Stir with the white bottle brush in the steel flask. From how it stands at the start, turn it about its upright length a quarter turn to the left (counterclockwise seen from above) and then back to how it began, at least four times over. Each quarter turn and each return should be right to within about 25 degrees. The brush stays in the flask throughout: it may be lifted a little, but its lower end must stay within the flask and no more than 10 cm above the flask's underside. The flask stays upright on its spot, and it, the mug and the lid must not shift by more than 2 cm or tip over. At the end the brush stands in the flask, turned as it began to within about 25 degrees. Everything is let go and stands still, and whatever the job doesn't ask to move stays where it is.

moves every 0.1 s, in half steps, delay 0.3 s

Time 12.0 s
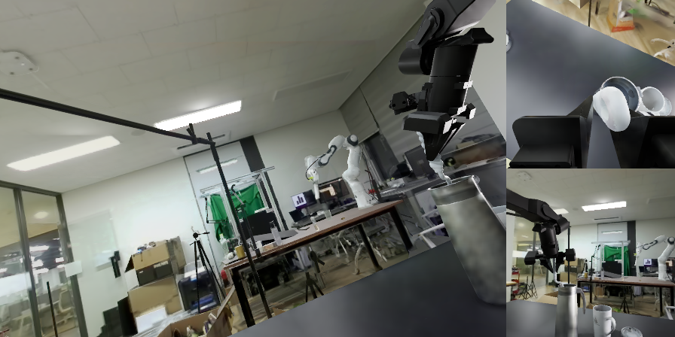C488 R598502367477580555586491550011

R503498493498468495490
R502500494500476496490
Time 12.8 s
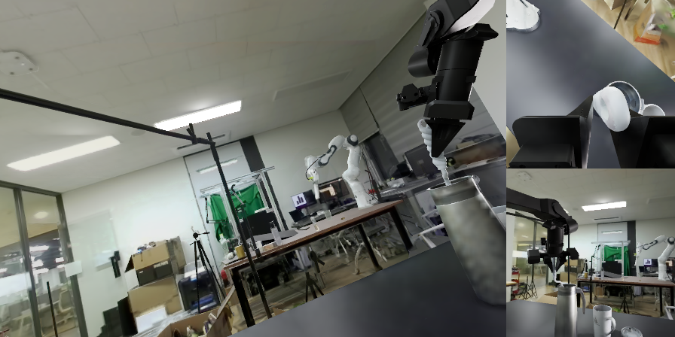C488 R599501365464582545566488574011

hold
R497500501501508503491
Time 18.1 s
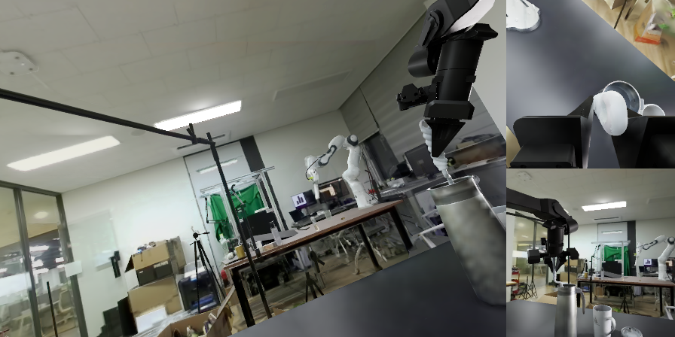C488 R599501364464582544565488575010

R498502510501540507491
R498502510501540507491
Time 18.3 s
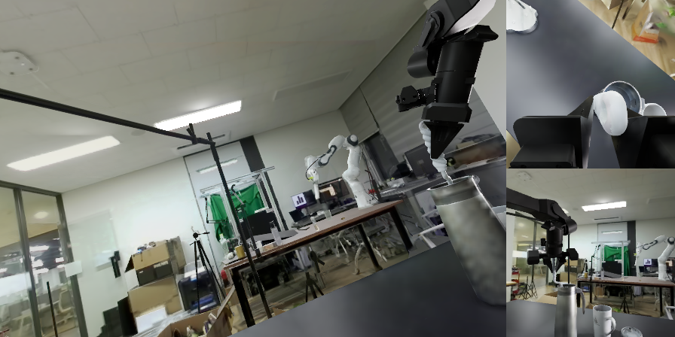C488 R599501365466582547570489571010

R500500511501540507491
R502502512503540508491
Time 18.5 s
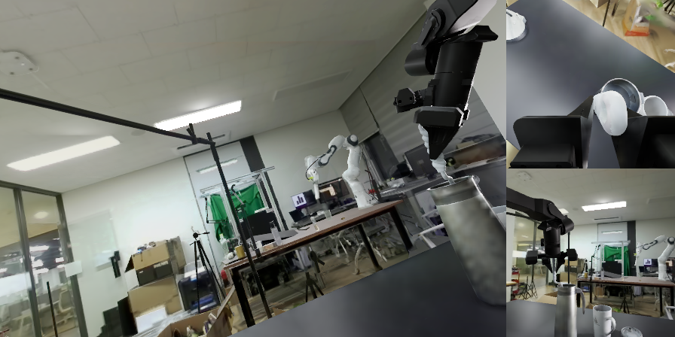C488 R598502366471581551579490560010

R503502510503540508491
R504502510501540507491
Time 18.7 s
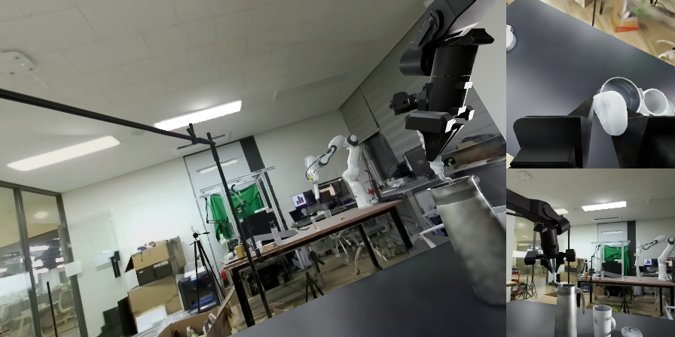C488 R598502367477580555587491549010

R503502510501540507491
R504502510501540507491
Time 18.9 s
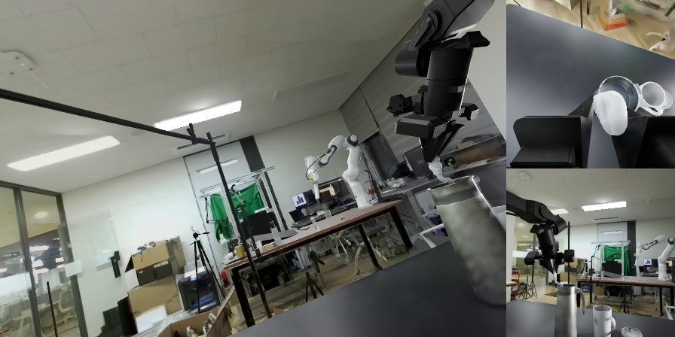C488 R598502368483579559593493536010

R506502511503540508491
R506500511503540508491
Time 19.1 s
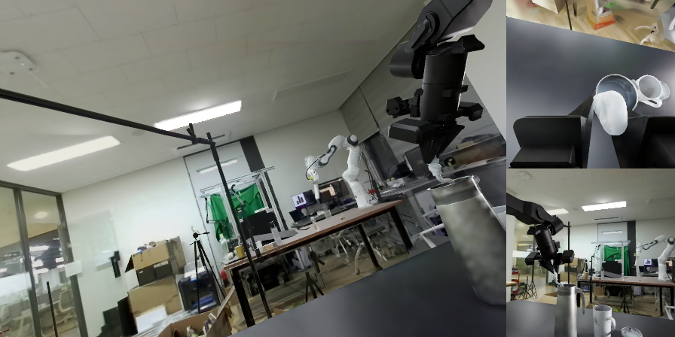C488 R598502368489579560596494526010

R506502511501540507491
R509500510501538507491
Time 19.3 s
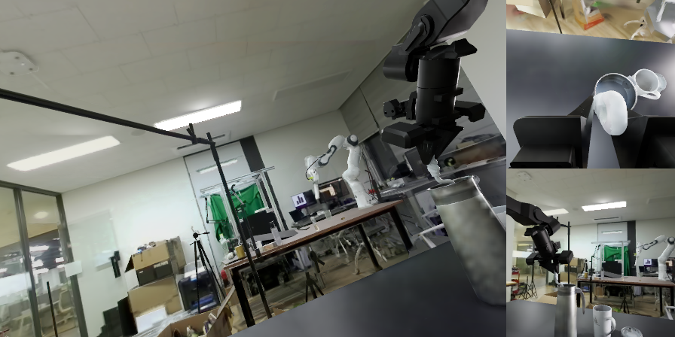C488 R598503370497578562599496509010

R507500505500524504491
R507502505500522504491
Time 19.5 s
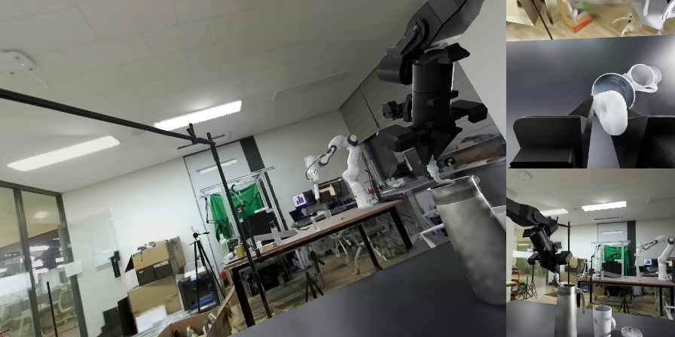C488 R598503371505578563600498495010

R508502507502526505491
R506500507502526505491
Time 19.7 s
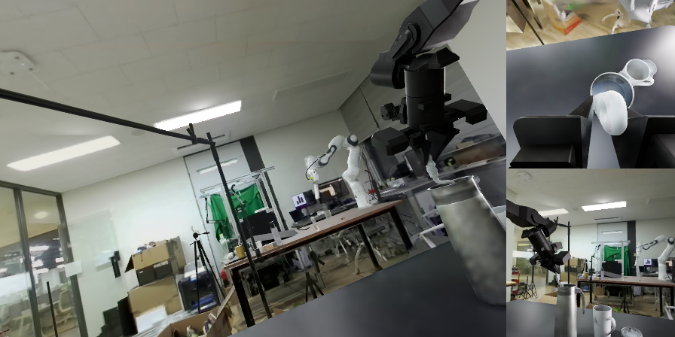C488 R598503371510578562599499485010

R506502507500526506491
R509502506500528504491
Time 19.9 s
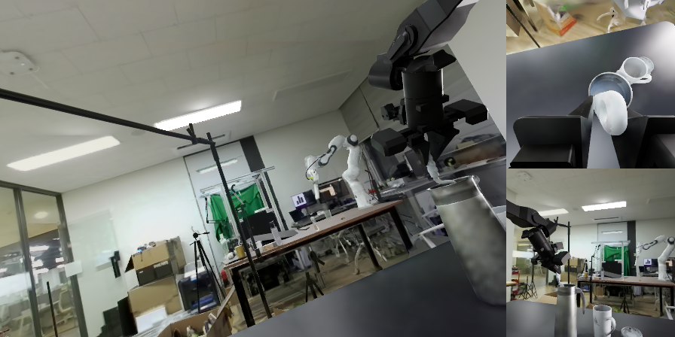C488 R599503372514578561597501476010

R507500505502526505491
R509502506502526505491
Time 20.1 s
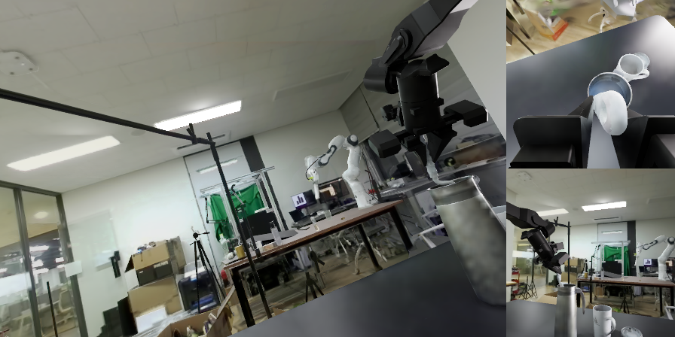C488 R599503373519578560594503467010

R509500506501528507491
R509502504500526504491
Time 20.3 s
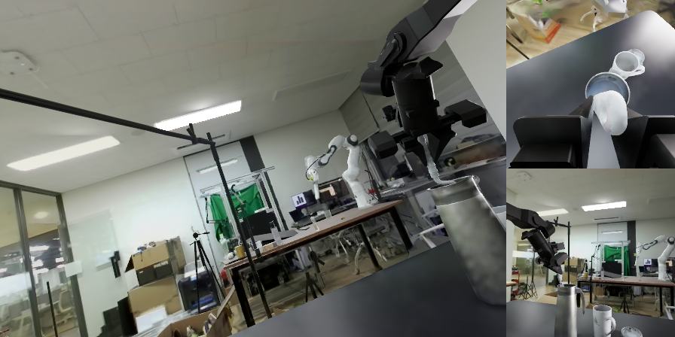C488 R600503373523578558591504458010

R507502503500522504491
R507500503500520504491
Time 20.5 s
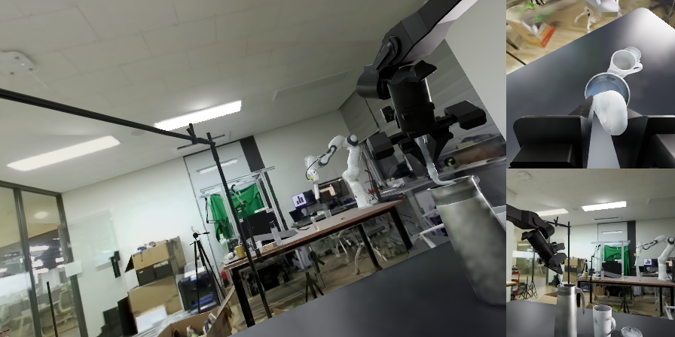C488 R601504374527578557587506450010

R504500501499512502491
hold
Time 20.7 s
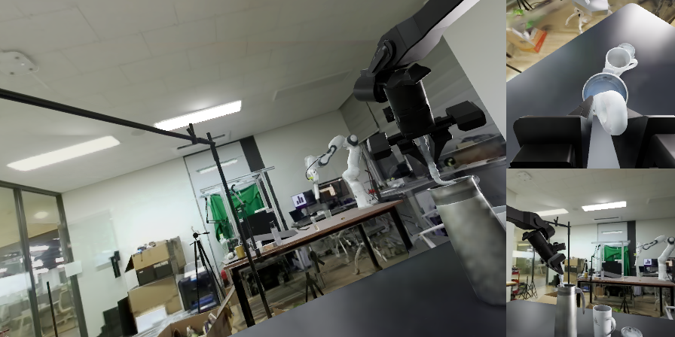C488 R601504374531578554582507443010

hold
hold
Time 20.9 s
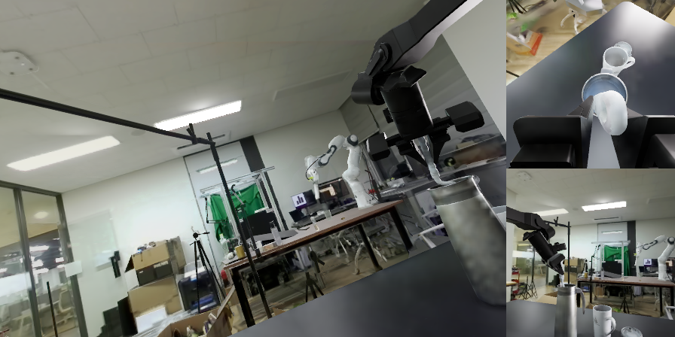C488 R602504375533579552578508437010

hold
hold
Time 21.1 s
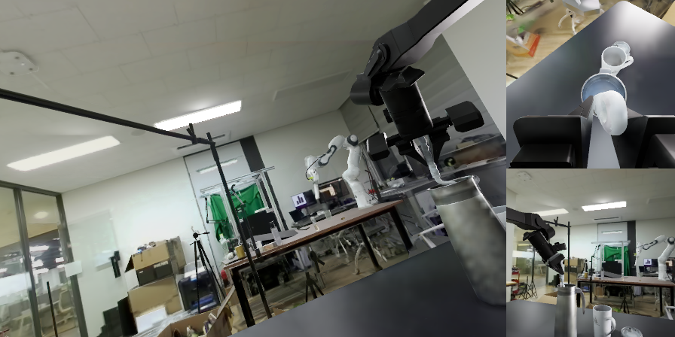C488 R602504375534579551577508437010

R498500499501492498491
R496498499500484496491
R493498497499472493491
R491496494499464493491
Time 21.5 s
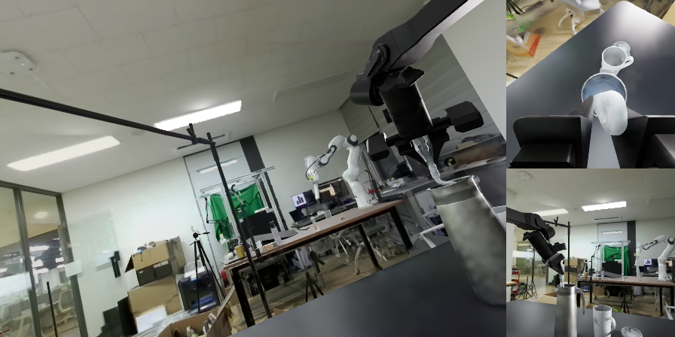C488 R602504375534579551577508437010

R490498492499460493491
R490500492499460493491
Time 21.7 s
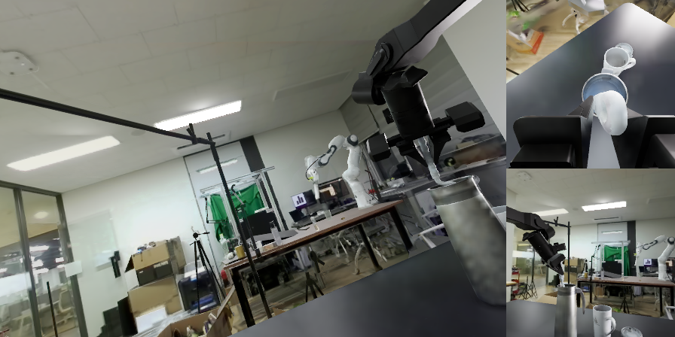C488 R601504374531578554582506443010

R491498490499460491491
R491498490499460491491
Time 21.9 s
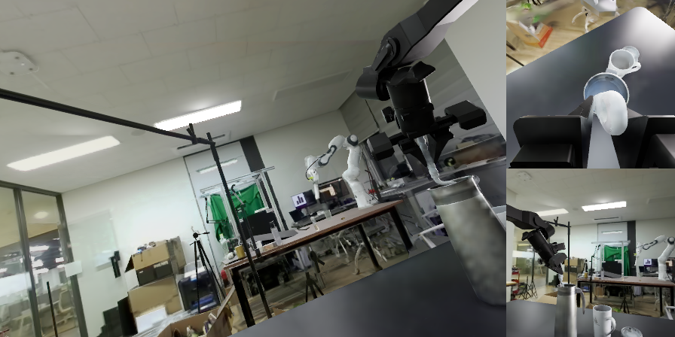C488 R601504374527578556587505451010

R493498491499460491491
R491498490499460493491
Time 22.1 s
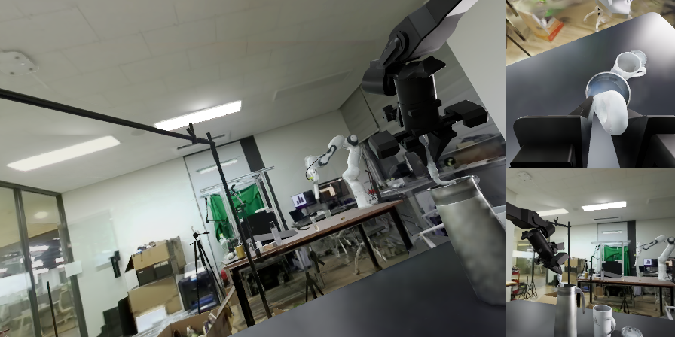C488 R600504373519578560594503467010

R494498489499460493491
R494498489497460492491
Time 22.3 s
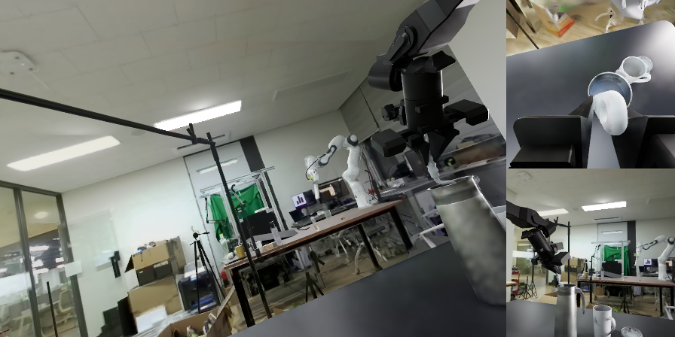C488 R599503372512578562598500481010

R496500490497460492491
R497496490499460491491
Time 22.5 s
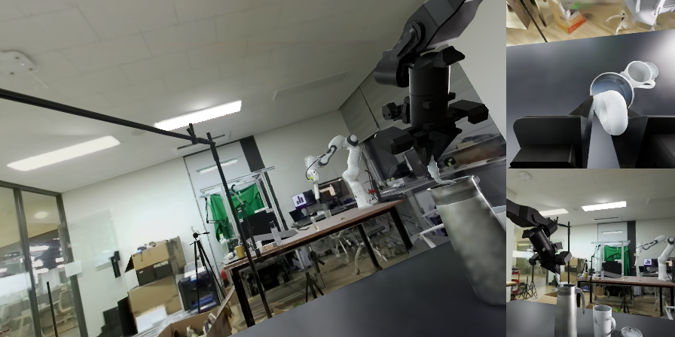C488 R599503371505578563600498494010

R496498490499460491491
R496496490499460493491
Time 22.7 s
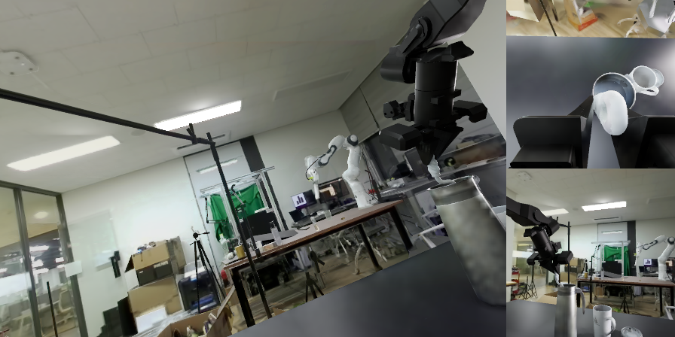C488 R598503370498578562600496508010

R498496488499460493491
R500498489499460493491
